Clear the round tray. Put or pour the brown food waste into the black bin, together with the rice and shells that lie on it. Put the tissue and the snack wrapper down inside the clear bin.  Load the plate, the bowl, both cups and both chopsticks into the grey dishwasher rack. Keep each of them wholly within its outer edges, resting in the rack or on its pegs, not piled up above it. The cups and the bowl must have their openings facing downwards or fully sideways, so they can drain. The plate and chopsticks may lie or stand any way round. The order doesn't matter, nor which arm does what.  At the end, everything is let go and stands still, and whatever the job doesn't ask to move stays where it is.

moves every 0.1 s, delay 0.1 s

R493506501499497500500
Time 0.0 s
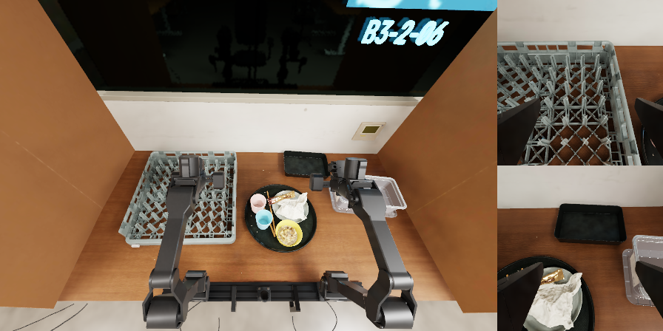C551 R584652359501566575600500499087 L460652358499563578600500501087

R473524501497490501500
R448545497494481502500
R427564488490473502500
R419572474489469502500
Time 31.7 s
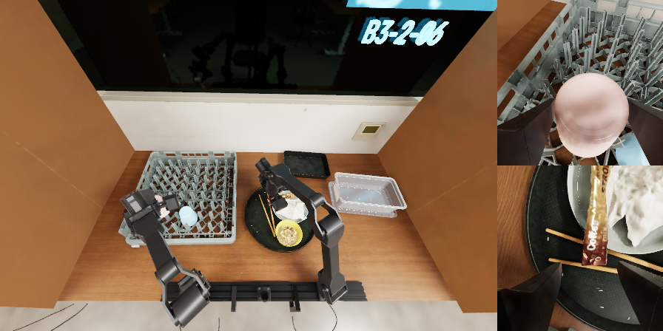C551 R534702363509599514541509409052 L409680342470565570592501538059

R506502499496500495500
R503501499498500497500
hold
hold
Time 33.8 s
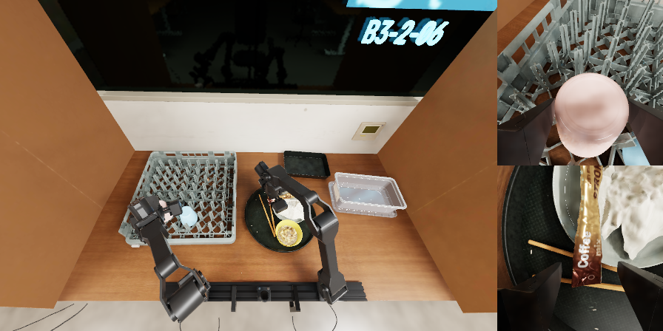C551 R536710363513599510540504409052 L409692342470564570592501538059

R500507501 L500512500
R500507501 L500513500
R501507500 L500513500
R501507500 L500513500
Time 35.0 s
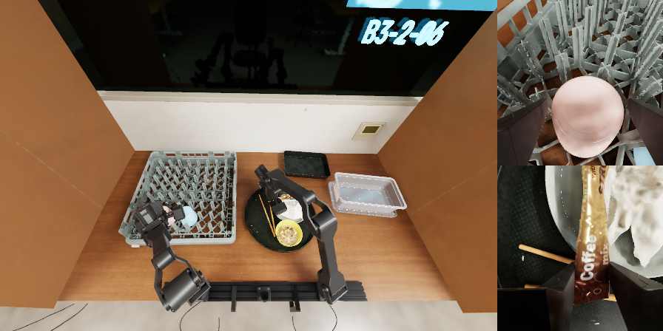C551 R537716364514599510540504408024 L409703342470564571593502538066

R500500500500500500488
R500499500500500500488
hold
hold
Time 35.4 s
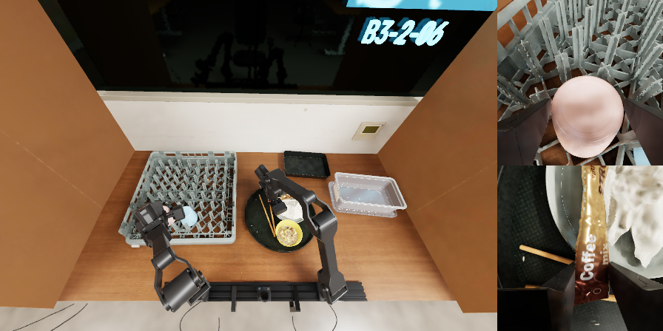C551 R537716364514598511540504408024 L409703342470564571593502538067

R500490500 L501491498
R500480500 L503481495
R510471502 L513471495499499495500
R521467502501499499490 L523467496497499491500
R532467505502498498490 L534468499495499486500
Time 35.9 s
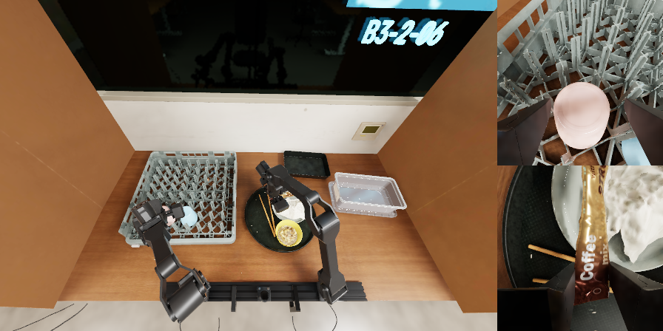C551 R540705364514598511540505408024 L414692340473567569592497539067

R537469505502498498490 L539471501494498484500
R539471506502498498490 L541472501493498484500
R540471506502498497490 L540472501492498484500
R540471506502498497490 L541471501491499486460
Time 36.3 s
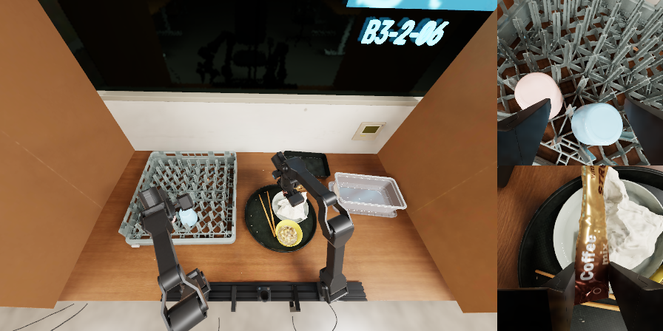C551 R556693366516598514542506410024 L429680340487578561589482542067

R540470505502499497490 L541471501490499487460
R540470505502499497490 L541471501490499488470
R540470506502499496490 L540471501489500489491
R539470506502499496490 L541471501488500491509
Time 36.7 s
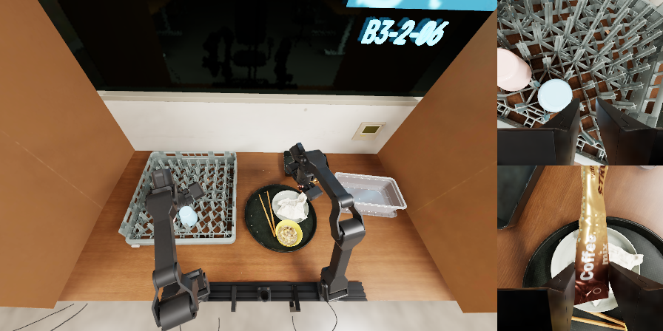C551 R572681368520597517544506411024 L446668341500587549585474546026

R540470505501499496490 L541471501487500492500
R524482503 L524483500492500496500
R508494501 L506495500
hold
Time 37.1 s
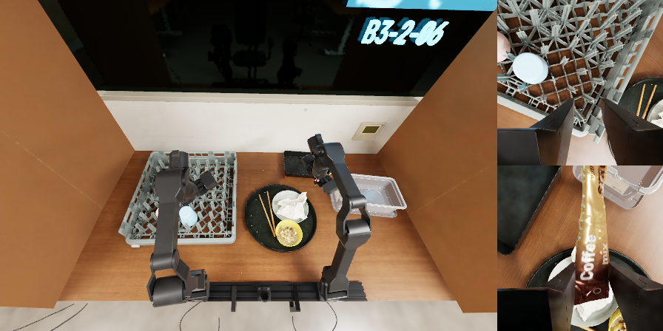C551 R582674369523596518546505411024 L456660341506592539583474549025

hold
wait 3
R507502503500503500490
R525508512500508500490
R550517521500516500490
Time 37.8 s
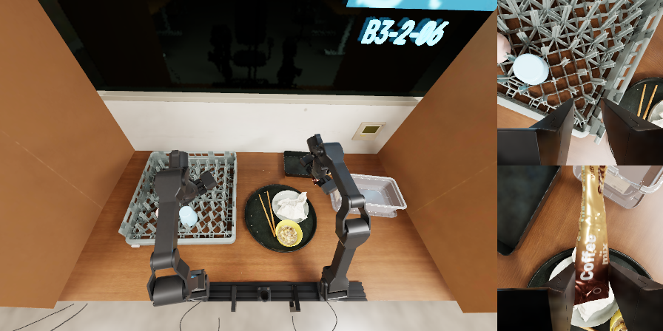C551 R585675370524596517542505409024 L456661341506592538583474549025

R573525524500521500490
R588530521500525500490
R594532513500525500490
R589531504500523500490
